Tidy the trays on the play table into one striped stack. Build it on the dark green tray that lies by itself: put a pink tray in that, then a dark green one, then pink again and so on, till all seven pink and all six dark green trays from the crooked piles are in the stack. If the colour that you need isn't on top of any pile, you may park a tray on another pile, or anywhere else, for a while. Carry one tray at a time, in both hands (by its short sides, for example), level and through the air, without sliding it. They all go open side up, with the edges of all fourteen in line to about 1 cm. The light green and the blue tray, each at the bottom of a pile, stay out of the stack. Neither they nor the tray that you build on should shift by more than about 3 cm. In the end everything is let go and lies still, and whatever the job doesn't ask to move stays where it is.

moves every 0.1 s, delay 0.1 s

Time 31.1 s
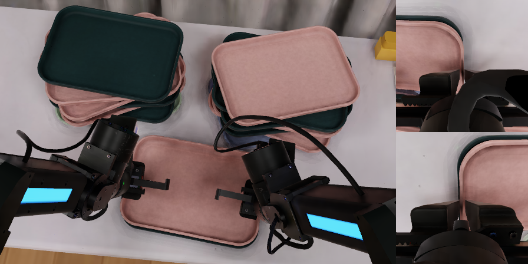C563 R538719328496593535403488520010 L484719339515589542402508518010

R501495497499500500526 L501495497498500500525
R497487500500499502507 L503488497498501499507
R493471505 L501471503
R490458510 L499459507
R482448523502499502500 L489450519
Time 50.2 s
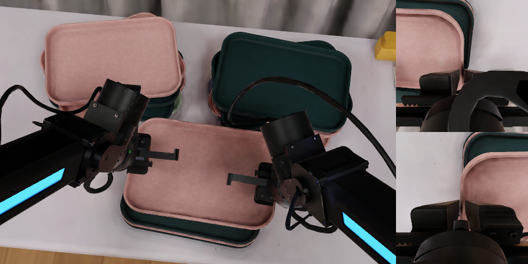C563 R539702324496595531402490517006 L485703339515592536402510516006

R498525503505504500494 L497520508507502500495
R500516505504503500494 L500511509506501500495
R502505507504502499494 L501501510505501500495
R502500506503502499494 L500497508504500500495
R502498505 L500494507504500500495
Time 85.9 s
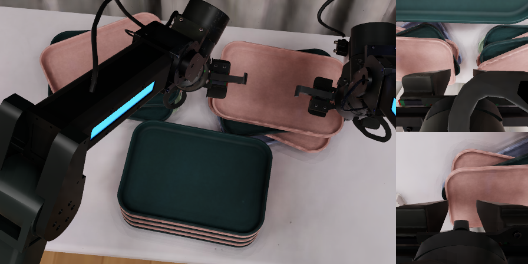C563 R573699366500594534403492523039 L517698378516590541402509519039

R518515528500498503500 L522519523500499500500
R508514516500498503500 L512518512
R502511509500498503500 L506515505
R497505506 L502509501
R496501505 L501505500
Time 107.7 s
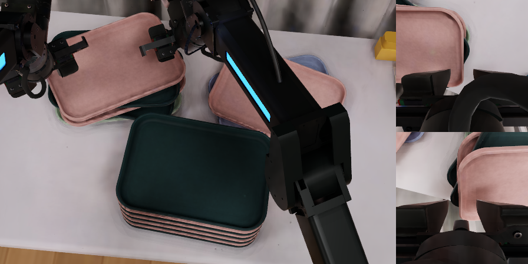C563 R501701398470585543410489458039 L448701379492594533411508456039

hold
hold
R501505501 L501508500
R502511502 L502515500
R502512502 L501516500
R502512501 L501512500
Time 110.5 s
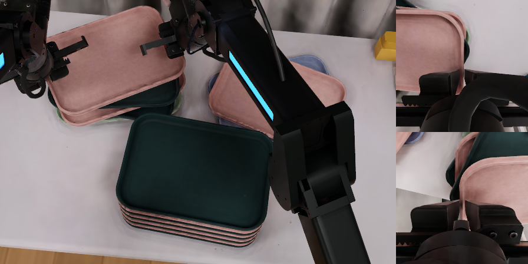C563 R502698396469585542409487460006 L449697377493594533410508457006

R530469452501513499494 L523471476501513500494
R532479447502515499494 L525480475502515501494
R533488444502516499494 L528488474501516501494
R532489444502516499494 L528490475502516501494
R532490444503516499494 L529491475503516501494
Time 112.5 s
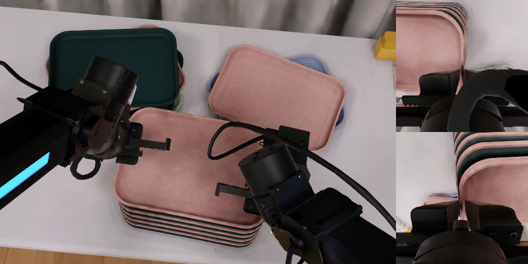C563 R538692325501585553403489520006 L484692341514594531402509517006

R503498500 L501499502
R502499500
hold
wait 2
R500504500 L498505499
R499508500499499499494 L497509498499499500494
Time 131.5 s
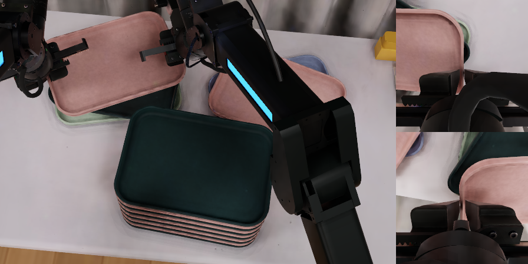C563 R503700395472585545407488465006 L448700380495594533408509463006

R520445467500508499494 L516446482500508501495
R525459455500511499494 L521460476500511501495
R528470449501512500494 L524470472501513501495
R530483445501514500494 L527483471501514501495
R530489445502514500494 L528490472502514501495
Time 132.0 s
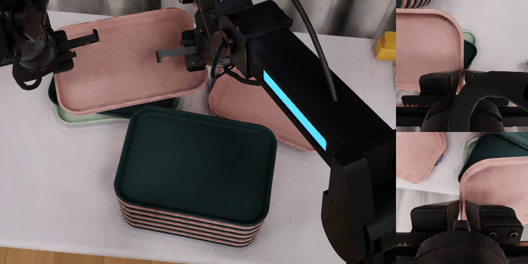C563 R515679373481586548402488482006 L459679367502594533403509479006

R530495445502514499494 L530496473502514501495
R530496446503515499494 L531498474503514501495
R530498446503515499494 L531500474503514501495
R530500446503515499494 L531500474503514501495
R528500448503514499494 L531501475503514500495
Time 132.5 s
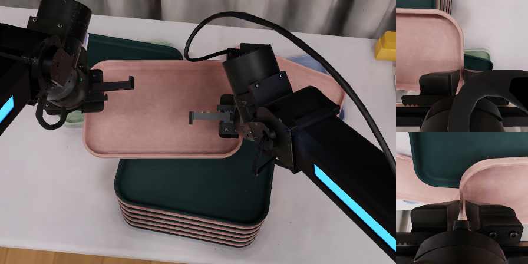C563 R528680347491586550401489502006 L472680352509595531400509499006

R527501450503514499494 L531503476503513500495
R522504459502512499494 L526506480503511500495
R518507468502509499494 L521509485503509500495
R511508483502506499494 L512509493503505501495
R506507494502504499494 L506507500503503501495
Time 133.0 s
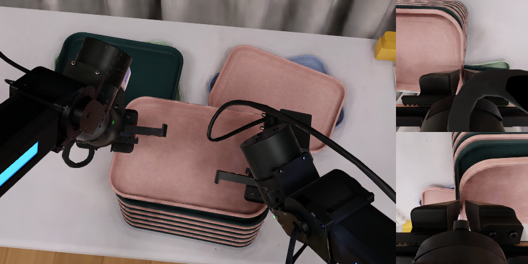C563 R538684325501586551402490519006 L484685340515594530402510517006

R503502501503502500494 L502502504503501501495
R503498502503501499494 L502499504503501500495
R503496502 L501498504
R502496502 L501498504
R502496502 L500497503
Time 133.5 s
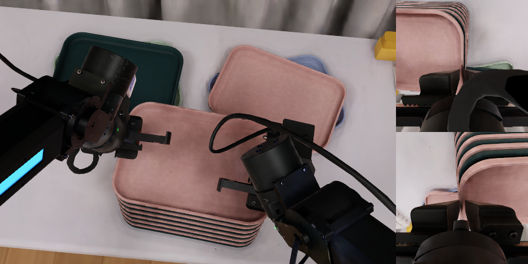C563 R538686324501585552403489520006 L485686340515594531402510517006

R502496502 L500497503
R501497502 L500498503
R501498501 L499499502
hold
hold
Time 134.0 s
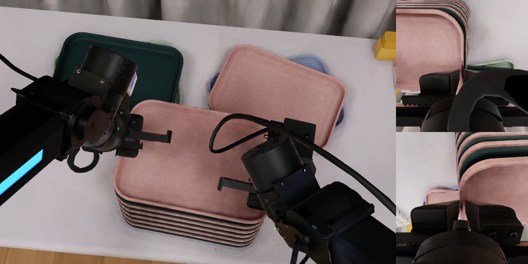C563 R539685325502585553403490521006 L485686341516593532402510518006

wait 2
R499503501 L498504500
R499507501 L497507500499500501495
R499508501 L497508499
R500508500 L499508499
R500505499 L499506498
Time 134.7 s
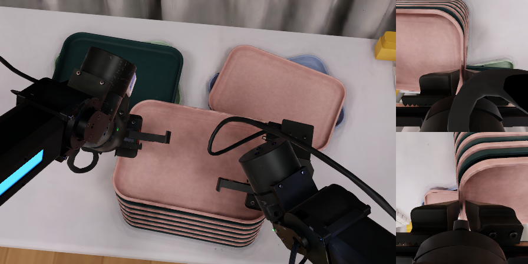C563 R538687325502584554403489520006 L484687341515593533402509518006

R501503499 L499504498
L499503498
L500503498
L500503498
L500503498
L499502499
hold
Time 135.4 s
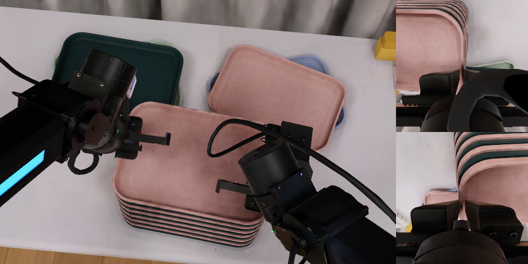C563 R538688325502584554403489520006 L484688341515594532402510518006

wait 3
R501500500499500500534 L500500499500500501535
R501499500499500500534 L500499499500500501535
R499493499499500501526 L502492500500500499526
R497486500499500502507 L505484501500500497506
R491475510 L499472509501500497500
R486469520499499503500 L493464517501500497500
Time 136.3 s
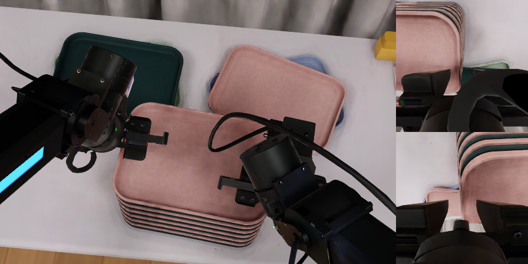C563 R538682327503584553403491521039 L482684342511594531402506517039

R475476539498499505500 L480470532501500497500
R467486552496498506500 L472482542499501497500
R462501559496498507500 L466500547498501497500
R461509560496498507500 L468507547499502497500
R461521559496498507500 L470517547500502497500
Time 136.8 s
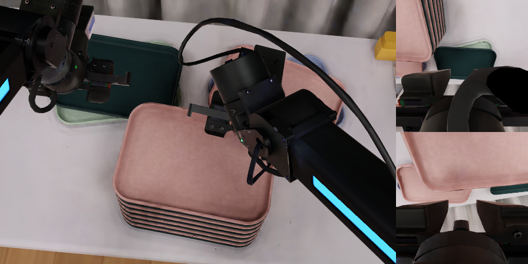C563 R525677352498586551403485521039 L466678362510594531401506515039

R462527558497498507500 L472523548501502497500
R464536555497498507500 L474532546501502496500
R465541553498498507500 L476537546502502496500
R469547546498498506500 L480543540502502496500
R472550539498498505500 L484546536502502497500
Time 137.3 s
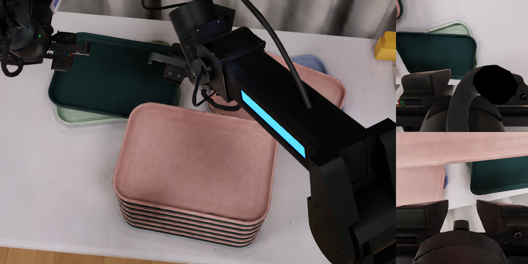C563 R510695379491587548404480520039 L450696383510595530401505515039

R479547527498498505500 L492542527502502496500
R485541518498499504500 L498536520503502496500
R490528511499499503500 L503524513503501496500
R492519506500499503500 L506515510503501496500
R494510502500499503500 L507505507502501496500
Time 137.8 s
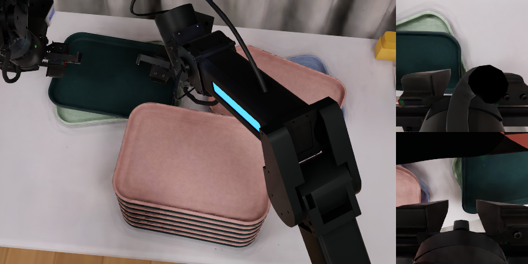C563 R505711387489588546404478520039 L445712389510595530401505516039

R495505501500499503500 L507501505502501496500
R496504499 L507499504502501496500
R496505499 L507499504502501496500
R496504499 L507498504502501496500
R496504499 L507498504502500496500
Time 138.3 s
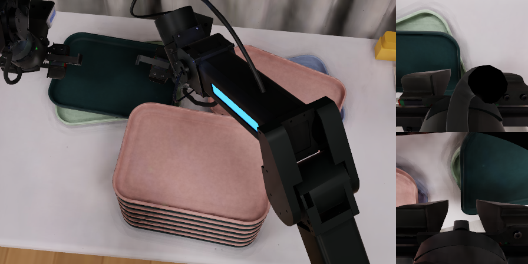C563 R504712387488588547405477519039 L445713390511595531402506517039

R497503499 L506498503501500497500
R498502500 L504499502
L502500501
L502501499
hold
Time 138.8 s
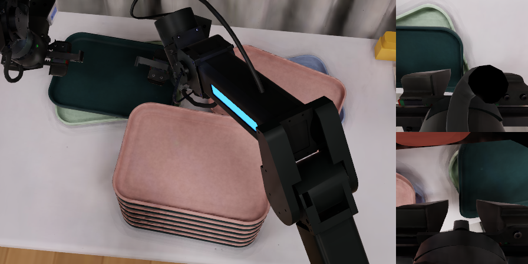C563 R503713387487588546405476519039 L446713391513594532402508517039

hold
hold
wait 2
R501507500 L500507500
R501513501 L501514501
R501515500 L501516501
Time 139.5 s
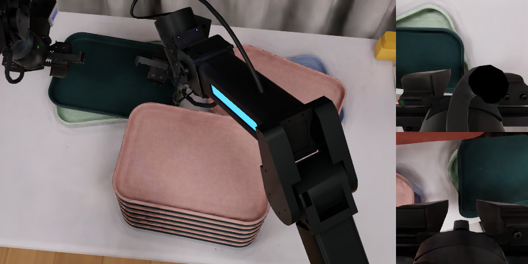C563 R503714388487588546405476519039 L447714391514594531402509517039

R500513499 L501512502
R500507500 L500505503
R500503500 L500501502
hold
hold
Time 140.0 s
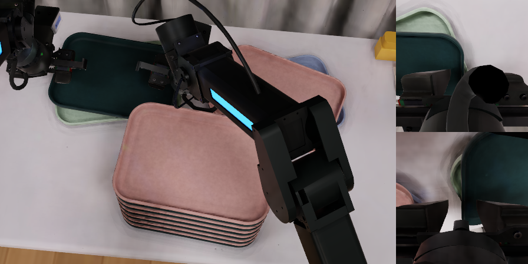C563 R503717388487588546405476519039 L447718390514594531402509517039

L499499502
L499499502
L500499502
hold
hold
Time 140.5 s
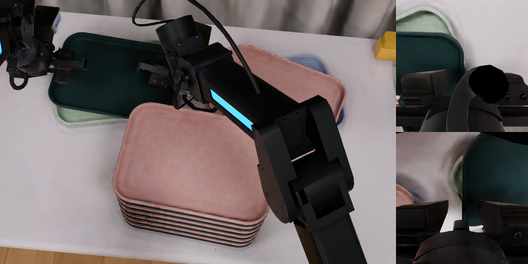C563 R504718387487588546405476519039 L447718391514594531402509517039

hold
hold
R500500500500500500460 L500500500500500500460
R500499500500500500460 L500500500500500500460
R500500500500500500475 L500500500500500500475
R500500500500501500494 L499500500500500500494
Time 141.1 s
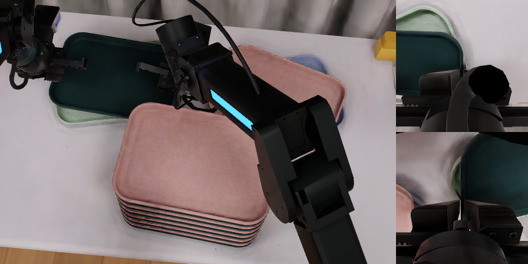C563 R503718388486588546405475519005 L447718391514594531402509517006

R501500500500501500495 L499500500500500500494
R501500500500500500495 L499500500500500500494
R500500500500500500495
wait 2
R500499500
L499499500
R501494500 L500494499
R501489499 L500489499
R501474499 L500474499
R500460501 L499459501
R500442502 L499442501
R501433501 L499433499
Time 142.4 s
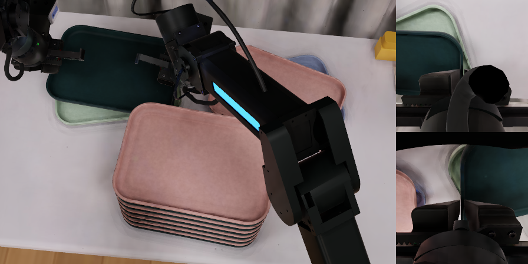C563 R503706388486588546405475519005 L447706391514594531402509517006

R503430496 L501430495
R504431493 L503430492
R511445481 L510445481
R517458471 L517458471
R527475458 L527475458
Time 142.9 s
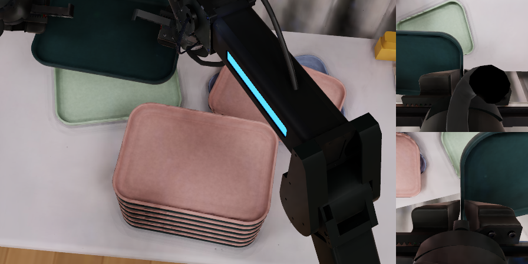C563 R507677382486588546405475519005 L450678386515594531402510517006

R533486450 L533485450
R536492447502500499496 L536492447
R536494449503501499496 L536494449503500501495
R536497449503500499496 L536496449503500501495
R536498449503500499496 L537498449503500501495
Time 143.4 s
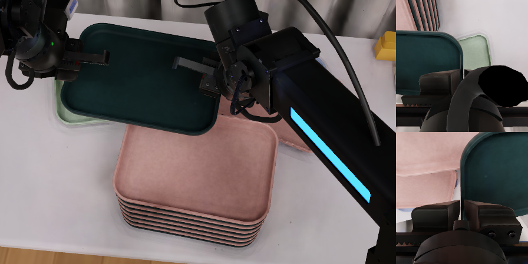C563 R523675355487589544405476521005 L467676359515595529402510518006

R535501450503500499496 L535501450503499501495
R534504451 L534504451503499501495
R527508461 L527508461503499501495
R522510471 L521510470
R512510486 L511510484503499501495
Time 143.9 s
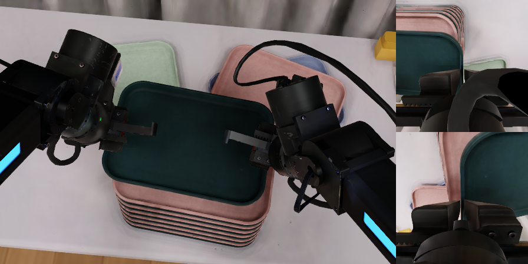C563 R537679333488589544405476522005 L481679338516594529402510519006

R506508495 L505508494
R501502501503500500495 L500502500503499501495
R501497502 L500498502
R501495503 L499496502
R500495503 L499496502
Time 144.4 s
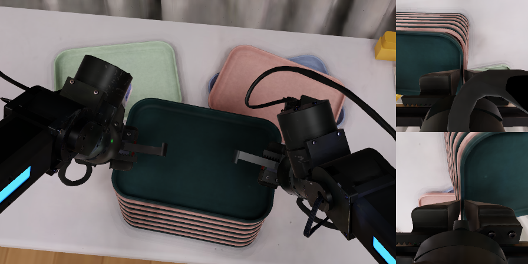C563 R540682330488588545405476521005 L484683334515594530402510519006

R500495503 L499496502
R500495503 L499496502
R500496502 L499497502
R500498502 L499498501
R500498501
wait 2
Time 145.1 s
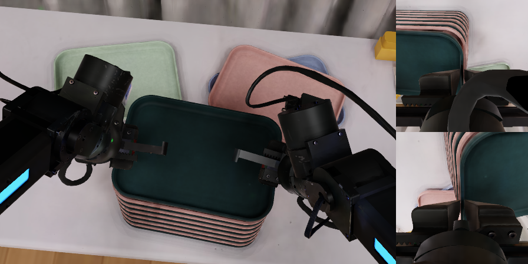C563 R540682330488588546405476521005 L484682335515594532402509518006

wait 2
R499504500 L498505500
R498508500 L497509501499501500495
R498509500 L497510501
R499508500 L498509501
R499505499 L499506500
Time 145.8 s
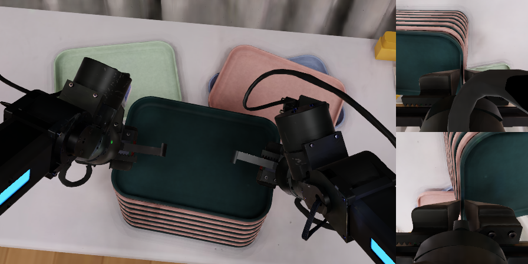C563 R539683330488588547405476521005 L483684335515594532402509519006

R499503499 L498504500
R499503499 L498503499
R499503499 L499503499
R499502499 L498503499
R499502499 L498502499
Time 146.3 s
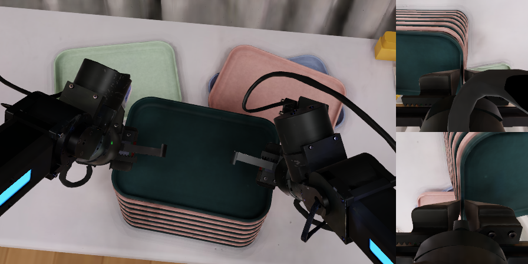C563 R539684330488587547405476521005 L483685336515593532402509519006

R499502499 L499502499
L499502498
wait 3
R500500499499500500535 L500500499499500501534
R500500499499500500535 L500500499500500501534
R501494499499500499527 L501492500500500499526
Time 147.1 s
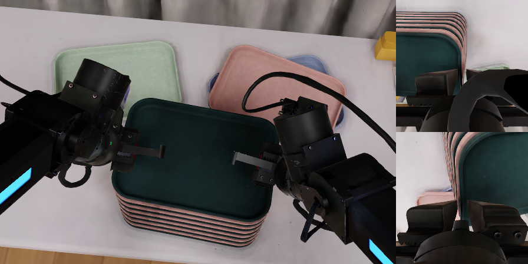C563 R539684330488588547405476521022 L482685335514594531402508519023

R500486501500500500508 L504484502501500498507
R506474507500501500500 L510472509502501498500
R512466512499502499500 L515465515502502498500
R526474524498504498500 L529474532504504497500
R535488532496505497500 L538487544504506497500
